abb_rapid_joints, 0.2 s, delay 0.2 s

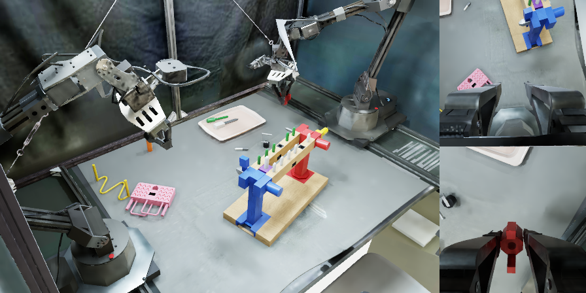R joints -43 -11 34 3 70 27, 164 -266 122, -7 -3 -100, 35 -94 0, 22. L joints -6 -50 28 1 85 -1, -11 295 304, -3 -46 -89, -100 9 -1, 29. Camera -573 586 755, 63 -49 -60, -62 -79 0
T_ROB_R: MoveAbsJ [-42.5,-10.9,33.6,2.6,70.2,26.8], vmax, fine, tool0;
T_ROB_R: g_MoveTo 21.5;
T_ROB_L: MoveAbsJ [-5.8,-50.4,27.8,0.6,85.1,-0.9], vmax, fine, tool0;
T_ROB_L: g_MoveTo 28.9;

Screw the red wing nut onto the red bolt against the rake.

T_ROB_R: MoveAbsJ [-41.7,-6.2,16.5,16.6,92.7,31.1], vmax, fine, tool0;
T_ROB_R: g_MoveTo 0.4;
T_ROB_L: g_MoveTo 28.8;
